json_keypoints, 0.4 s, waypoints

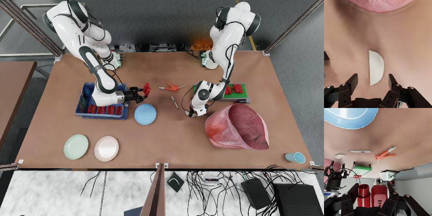R 447 -123 233, -41 76 -50, -88 -47 -1, 64. L 547 263 63, 0 0 -100, 91 -41 0, 68. Camera 869 24 1056, -34 -1 -94, 0 100 -2
{"right": {"points": [495.6, -214.6, 292.9, 484.0, -102.9, 233.2, 409.8, -142.8, 232.4]}, "left": {"points": [546.9, 262.8, 183.5, 587.3, 245.1, 63.4, 506.8, 281.6, 63.5]}}

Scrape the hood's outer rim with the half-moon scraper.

{"right": {"points": [495.6, -214.4, 293.2, 466.4, -112.3, 233.0, 427.4, -133.3, 232.6]}, "left": {"points": [552.7, 261.5, 135.8, 594.1, 243.4, 16.2, 513.0, 278.9, 15.5]}}
